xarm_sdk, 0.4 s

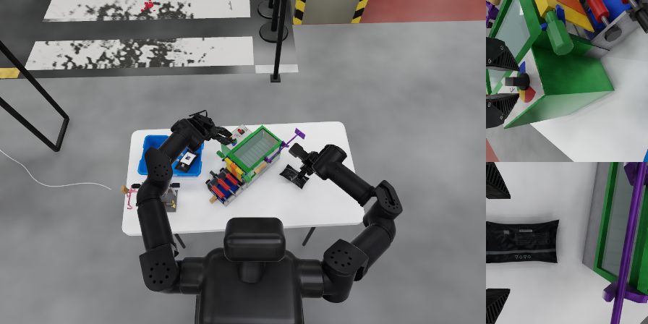R 537 -248 101, 25 18 -95, 79 -61 9, 108. L 665 94 208, 18 -65 -74, 96 28 0, 31. Camera -93 15 1377, 47 1 -88, 1 -100 -1
right.set_servo_cartesian([537.3, -248.1, 101.2, 174.7, -16.9, 53.7])
right.set_gripper_position(848)
left.set_servo_cartesian([664.8, 94.4, 207.5, -179.8, 42.1, 106.1])
left.set_gripper_position(241)

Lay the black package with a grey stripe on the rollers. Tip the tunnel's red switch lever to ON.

right.set_servo_cartesian([537.8, -247.3, 96.9, 174.8, -17.0, 53.7])
right.set_gripper_position(850)
left.set_servo_cartesian([663.7, 94.8, 211.6, -179.9, 42.1, 106.1])
left.set_gripper_position(250)
